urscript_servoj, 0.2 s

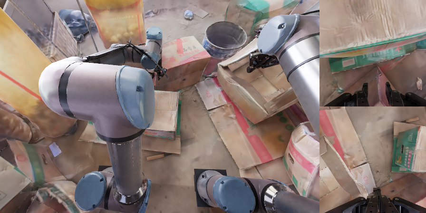R joints -93 -83 -100 -79 99 1, 472 -366 505, 14 15 -98, 3 99 15, 0. L joints -96 -122 -90 -60 90 12, 629 51 236, -4 1 -100, 30 95 0, 37. Camera 82 0 945, 42 3 -91, 3 -100 -1
servoj([-1.6193, -1.4558, -1.7515, -1.3756, 1.7229, 0.0172]) # right
rq_move(254) # right
servoj([-1.6791, -2.1294, -1.5790, -1.0449, 1.5785, 0.2072]) # left
rq_move(148) # left

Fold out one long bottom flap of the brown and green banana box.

rq_move(255) # right
servoj([-1.6805, -2.1579, -1.5328, -1.0626, 1.5791, 0.2057]) # left
rq_move(149) # left
